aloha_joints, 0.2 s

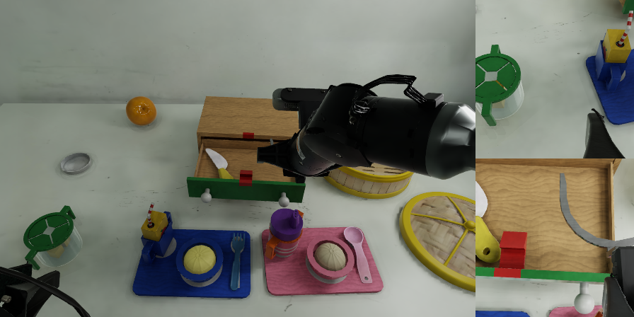R joints 40 100 -74 -33 45 60, 384 -88 170, 60 -1 -80, -2 -100 0, 15. L joints -24 22 -16 15 33 -18, 186 249 172, 80 -20 -57, -25 -97 0, 32. Camera 12 19 520, 74 -1 -67, -1 -100 1
[-0.410, 0.391, -0.276, 0.260, 0.571, -0.314, 0.32, 0.695, 1.750, -1.297, -0.585, 0.785, 1.045, 0.15]

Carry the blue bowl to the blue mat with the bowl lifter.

[-0.410, 0.391, -0.276, 0.260, 0.571, -0.314, 0.33, 0.660, 1.967, -1.561, -0.570, 0.817, 1.030, 0.00]
